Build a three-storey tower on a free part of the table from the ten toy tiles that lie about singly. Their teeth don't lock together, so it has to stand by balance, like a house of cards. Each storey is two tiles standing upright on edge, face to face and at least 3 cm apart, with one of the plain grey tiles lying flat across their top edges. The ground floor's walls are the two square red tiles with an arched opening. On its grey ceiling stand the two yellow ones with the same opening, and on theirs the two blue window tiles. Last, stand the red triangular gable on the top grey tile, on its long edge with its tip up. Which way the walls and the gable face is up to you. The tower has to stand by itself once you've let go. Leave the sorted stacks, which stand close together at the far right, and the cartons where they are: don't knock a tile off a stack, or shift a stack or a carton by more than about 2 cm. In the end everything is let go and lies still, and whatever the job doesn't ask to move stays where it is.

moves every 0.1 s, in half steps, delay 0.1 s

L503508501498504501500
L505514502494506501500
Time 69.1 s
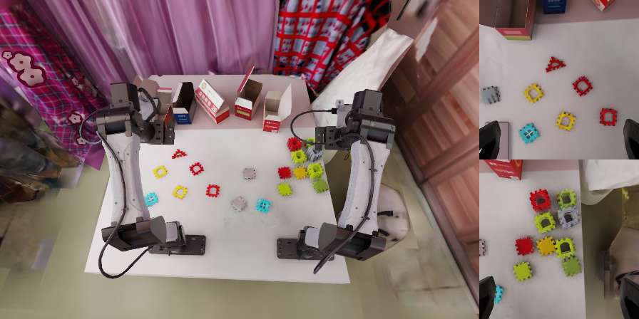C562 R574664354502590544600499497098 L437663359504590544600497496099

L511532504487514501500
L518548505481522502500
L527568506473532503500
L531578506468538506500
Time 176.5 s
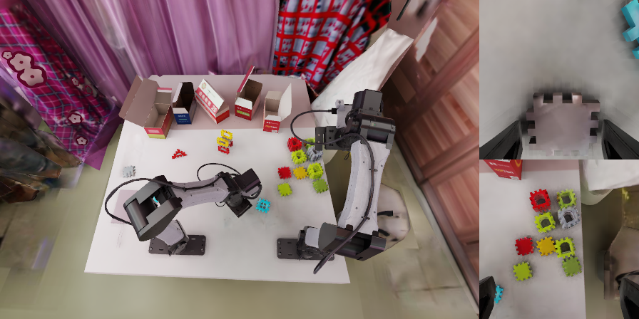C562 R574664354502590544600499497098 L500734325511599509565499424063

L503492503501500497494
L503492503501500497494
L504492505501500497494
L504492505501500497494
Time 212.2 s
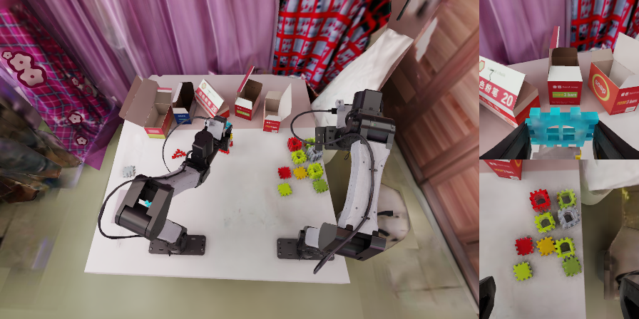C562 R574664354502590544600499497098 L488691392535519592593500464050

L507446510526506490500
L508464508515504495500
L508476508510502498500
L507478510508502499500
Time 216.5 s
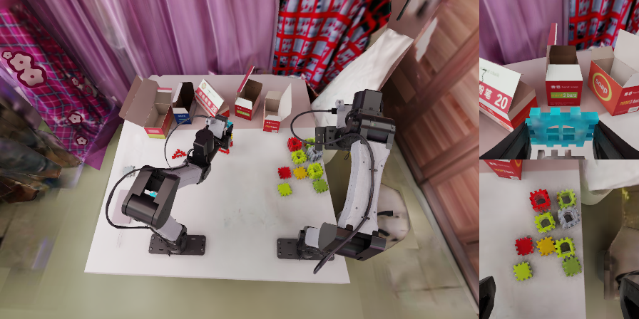C562 R574664354502590544600499497098 L489695395537521590592500462051

L504468505511500495500
L502468505511500495500
L502470505511500495500
L504468505511500495500
L502470505511500495500
L502470505509500496500
L504470505509500496500
L504470505509500496500
L502472504509500496500
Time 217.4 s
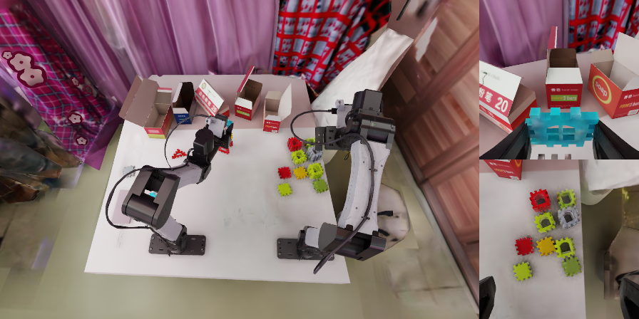C562 R574664354502590544600499497098 L489694395537520591592500462051

L502472504509500496500
L503472503509500496500
L503472503509500496500
L502476504507500497500
L502480504505500498500
L501486502504500498500
L501492502500500500500
L500496500
L500500500496500502500
L500500500496500502500
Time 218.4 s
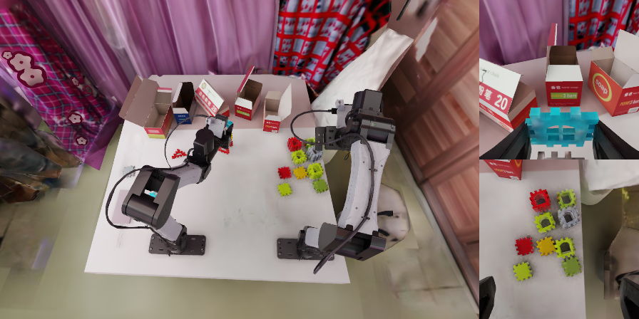C562 R574664354502590544600499497098 L489695395537522590592500462051

L500502500
L500500500496500502500
L498500501496500502500
L499500503
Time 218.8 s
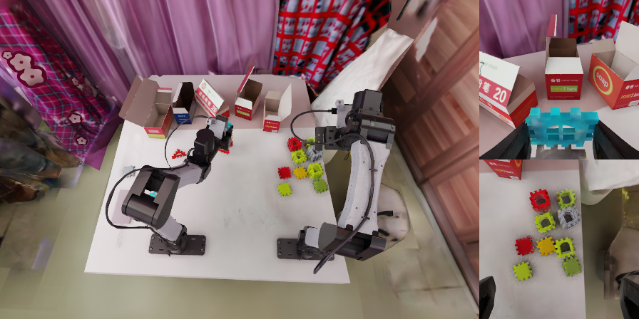C562 R574664354502590544600499497098 L488698394537526589592500462051

L501494502
L501492502500500500500
L499492503
L499492503
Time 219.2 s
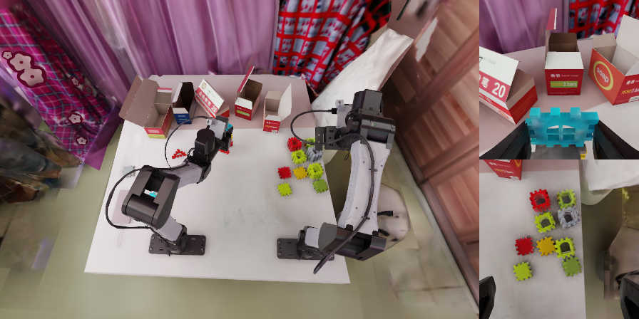C562 R574664354502590544600499497098 L488699394537528589592500462051

L500500500
hold
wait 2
L500500500500500500520
L500500500500500500520
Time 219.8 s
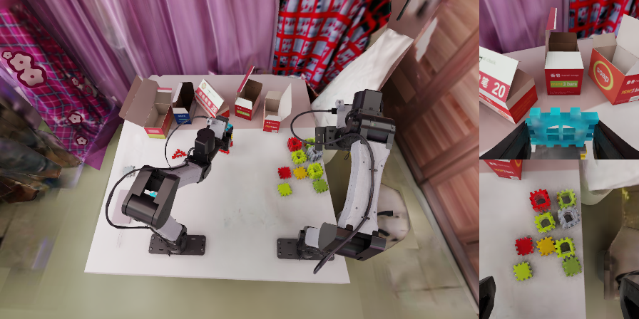C562 R574664354502590544600499497098 L488699394537529589592500462054

L500500500500500500512
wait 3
L498494495
L495490489
L489480476
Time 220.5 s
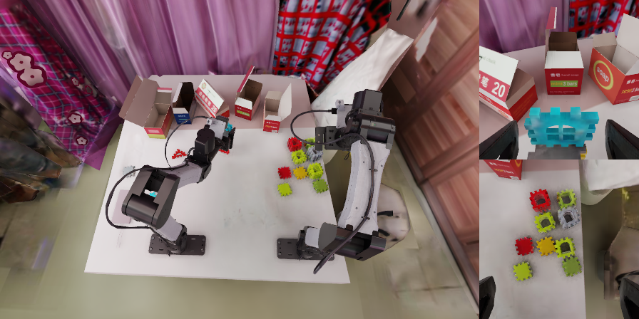C562 R574664354502590544600499497098 L488699394536529588592500462070

L484466463
L471456445498502501500
L462458434493504503500
L449476424480508509500
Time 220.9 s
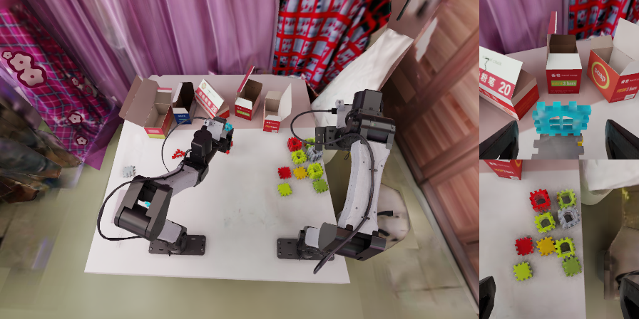C562 R574664354502590544600499497098 L486694389537529589592500462070

L443496420471514513500
L456518430467514515500
L459528428461518515500
L460524426459522516500
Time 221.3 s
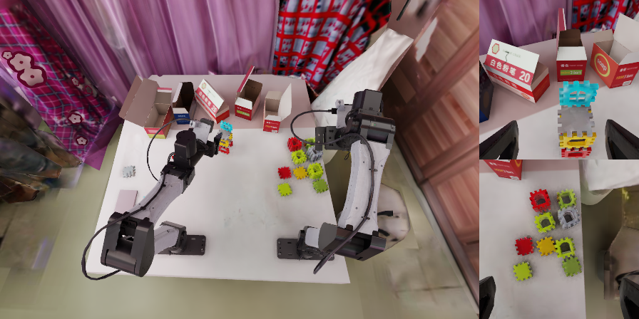C562 R574664354502590544600499497098 L476689380537538585592500460070

L457510427465520515500
L457500423467522515500
L458506416463526516500
L460508419465524515500
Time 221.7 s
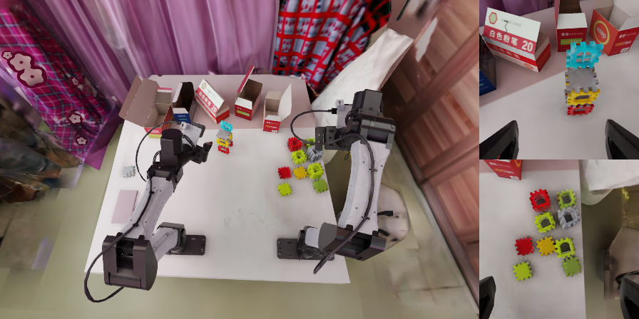C562 R574664354502590544600499497098 L467690372537554575589501455070

L460510415464526518500
L460514410461528520500
L467512421465526515500
L465520421464526518500
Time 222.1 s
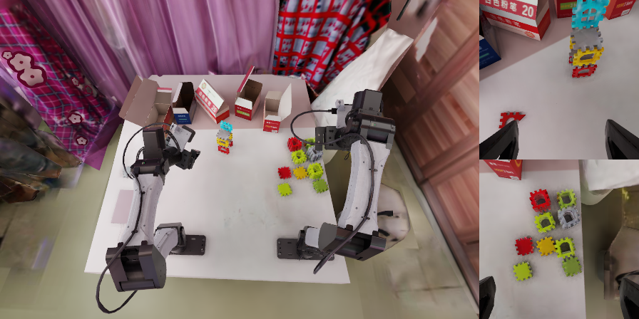C562 R574664354502590544600499497098 L457690363536569563586502449070

L462532419459528520500
L473526433467524515500
L467526436466524517500
L460532435464524523500
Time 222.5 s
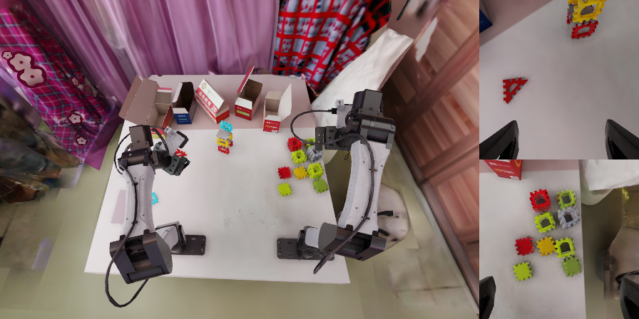C562 R574664354502590544600499497098 L449694355533582547581500442070

L444536433460524529500
L436538430457524532500
L435542428456524535500
L433542429457524537500
